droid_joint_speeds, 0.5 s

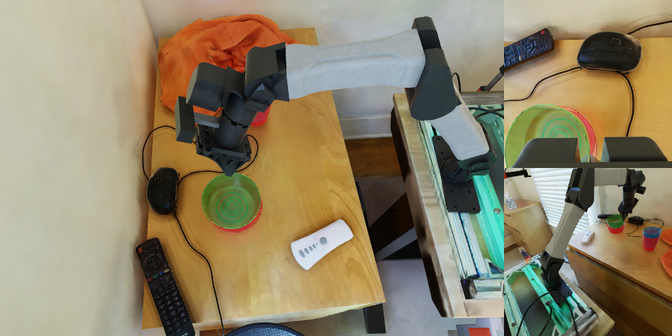R joints 2 135 125 -54 -18 -5, 518 66 92, 40 32 -86, 24 -94 -24, 1. Camera 456 365 694, 3 -46 -89, -100 -6 0

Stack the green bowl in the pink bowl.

[0.00, 0.03, 0.00, 0.00, 0.00, 0.00, 1.00]
